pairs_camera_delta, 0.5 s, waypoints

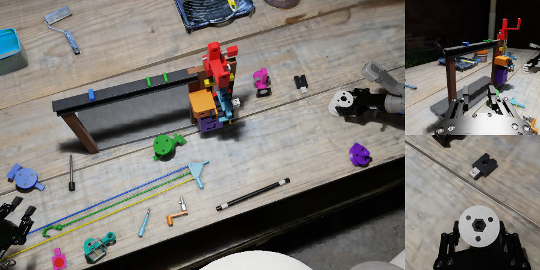R 433 -101 1138, -59 -9 81, 57 -75 33, 56. L -378 153 790, 53 -82 20, 84 49 -22, 30. Camera 1067, 0 -39 -92

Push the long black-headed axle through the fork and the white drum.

R: position x=-32 y=-24 z=-60 rotation rx=+7.5 ry=+1.8 rz=-7.4 grip=-41 | L: position x=+2 y=+2 z=+44 rotation rx=-14.0 ry=-5.1 rz=-4.8 grip=+6
